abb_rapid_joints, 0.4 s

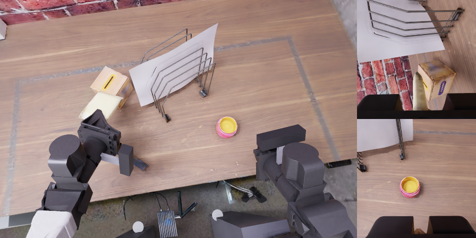R joints 2 49 40 -33 -1 -1, 249 -238 137, 73 5 -68, 7 -100 0, 0. L joints -12 81 43 11 12 97, 427 166 172, 82 -39 -43, -37 21 -90, 16. Camera 166 -21 773, 33 -4 -94, -17 -99 -2
T_ROB_R: MoveAbsJ [2.2,49.5,39.6,-32.9,-0.9,-1.2], vmax, fine, tool0;
T_ROB_R: g_MoveTo 0.0;
T_ROB_L: MoveAbsJ [-12.1,80.7,43.3,11.4,12.1,97.4], vmax, fine, tool0;
T_ROB_L: g_MoveTo 15.6;

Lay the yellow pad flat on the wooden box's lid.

T_ROB_R: MoveAbsJ [2.0,49.5,40.7,-34.5,-0.7,-0.9], vmax, fine, tool0;
T_ROB_L: MoveAbsJ [-11.0,93.6,52.3,18.1,9.3,93.9], vmax, fine, tool0;
T_ROB_L: g_MoveTo 0.0;
